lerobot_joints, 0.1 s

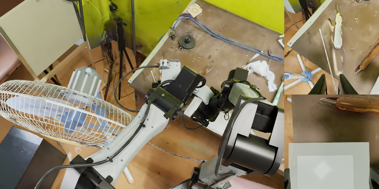R joints -46 93 47 -38 -25 -74, 239 -377 17, 37 23 -90, 49 -87 -2, 91. L joints -64 132 121 -42 -27 -31, 321 -262 145, 65 -28 -71, -41 -91 -1, 16. Camera 14 -34 796, 42 -20 -88, -42 -91 0
{"right_j1.pos": -46.2, "right_j2.pos": 93.4, "right_j3.pos": 47.2, "right_j4.pos": -37.9, "right_j5.pos": -25.1, "right_j6.pos": -74.3, "right_grip.pos": 93, "left_j1.pos": -64.2, "left_j2.pos": 132.0, "left_j3.pos": 121.2, "left_j4.pos": -42.3, "left_j5.pos": -27.4, "left_j6.pos": -30.6, "left_grip.pos": 16}

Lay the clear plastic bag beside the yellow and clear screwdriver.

{"right_j1.pos": -46.3, "right_j2.pos": 93.6, "right_j3.pos": 47.7, "right_j4.pos": -38.2, "right_j5.pos": -25.1, "right_j6.pos": -74.4, "right_grip.pos": 100, "left_j1.pos": -64.2, "left_j2.pos": 132.0, "left_j3.pos": 121.2, "left_j4.pos": -42.3, "left_j5.pos": -27.4, "left_j6.pos": -30.6, "left_grip.pos": 18}
